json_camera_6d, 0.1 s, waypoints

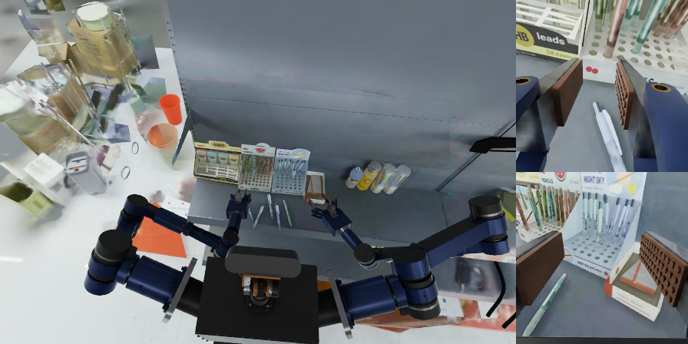R 248 112 1267, -43 -60 68, 90 -35 26, 59. L -71 91 1367, 9 -46 89, 99 -1 -10, 26. Camera 1272, 2 -54 -84
{"right": {"position": [0.248, 0.112, 1.267], "rotation": [-0.083, -0.720, -0.689, 0.900, -0.350, 0.258], "gripper": 0.059}, "left": {"position": [-0.071, 0.091, 1.367], "rotation": [-0.057, -0.890, -0.453, 0.995, -0.011, -0.103], "gripper": 0.026}}

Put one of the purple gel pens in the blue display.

{"right": {"position": [0.249, 0.112, 1.267], "rotation": [-0.095, -0.719, -0.689, 0.898, -0.360, 0.253], "gripper": 0.060}, "left": {"position": [-0.064, 0.089, 1.351], "rotation": [-0.093, -0.940, -0.330, 0.995, -0.073, -0.073], "gripper": 0.035}}
